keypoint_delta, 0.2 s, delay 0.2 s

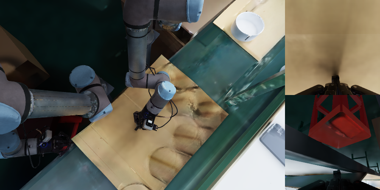R -351 917 2, 89 44 10, -12 0 99, 0. L -28 918 74, -45 74 -50, 74 0 -68, 0. Camera 938, 0 96 27, 100 0 0

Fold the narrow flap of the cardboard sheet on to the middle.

R498500499499500500499500500 L500497499503500497496500503
